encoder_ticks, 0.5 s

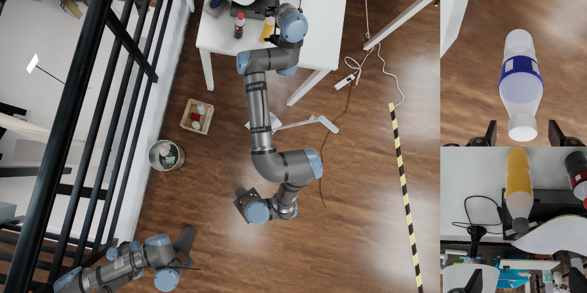R joints -118 -122 -47 -51 81 187, 696 -843 1048, 59 -48 -65, 63 77 0, 88. L joints -16 -167 -122 21 120 95, 106 667 215, -47 18 -86, -34 -94 0, 58. Camera 302 -260 1837, 8 -6 -99, -58 -82 0
709,657,1514,1462,2974,4179,88,1870,151,664,2289,3415,3128,58

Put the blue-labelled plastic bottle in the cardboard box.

709,657,1514,1462,2974,4179,88,1873,144,669,2293,3415,3132,18
